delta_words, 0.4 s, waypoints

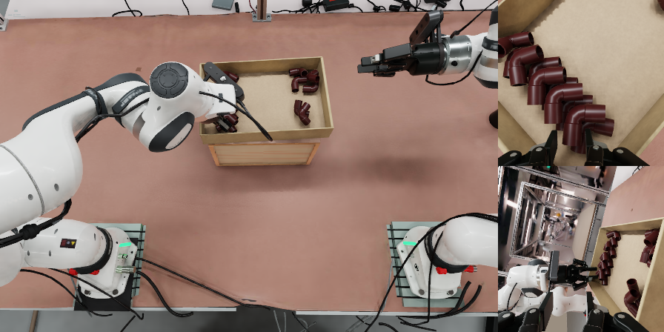R 278 643 482, -99 14 0, 13 97 22, 41. L -107 783 409, 14 95 28, 73 9 -68, 35. Camera 1047, -2 95 32, 100 2 0

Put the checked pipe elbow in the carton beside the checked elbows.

R away 3 tipaway 0 open 1 L left 16 up 87 away 2 tipaway 0 close 1
